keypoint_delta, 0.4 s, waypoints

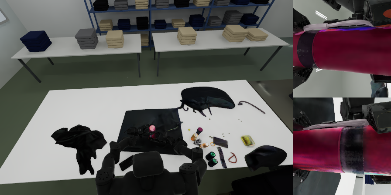R 10 1274 568, -90 21 38, 38 0 92, 68. L 49 1133 559, 97 -23 7, -7 0 100, 64. Camera 1350, -2 76 65, 100 2 0

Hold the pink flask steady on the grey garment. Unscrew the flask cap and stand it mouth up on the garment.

R500500500510500523491500478 L500500500502500479499500521
